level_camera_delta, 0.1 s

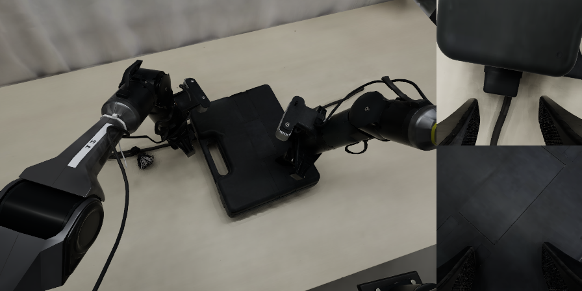R 149 582 298, -42 88 20, 41 -1 91, 55. L -90 611 349, 11 98 14, 54 6 -84, 49. Camera 656, 0 89 47, 100 0 0

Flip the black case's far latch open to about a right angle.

R500495500501500501501 L505489444504507481501
